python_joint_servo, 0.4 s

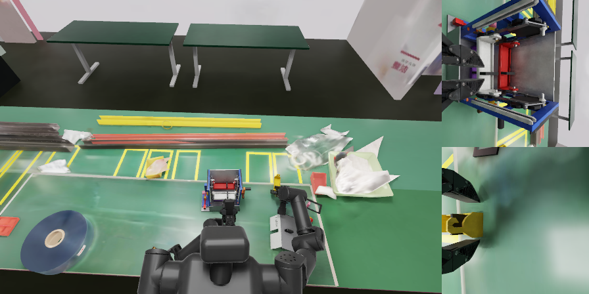R joints -38 -34 22 -65 120 -59 24, 597 -374 13, 50 -8 -86, 15 99 -1, 68. L joints -12 10 -51 -122 49 38 80, 438 -27 177, 86 4 -50, 6 -100 2, 23. Camera -105 0 1324, 64 2 -77, 4 -100 1
right.servo_j([-0.665, -0.601, 0.383, -1.139, 2.087, -1.030, 0.419])
right.gripper.move(0.068)
left.servo_j([-0.217, 0.170, -0.894, -2.125, 0.861, 0.669, 1.401])
left.gripper.move(0.023)

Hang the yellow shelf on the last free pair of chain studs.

right.servo_j([-0.678, -0.593, 0.391, -1.119, 2.097, -1.026, 0.411])
left.gripper.move(0.024)
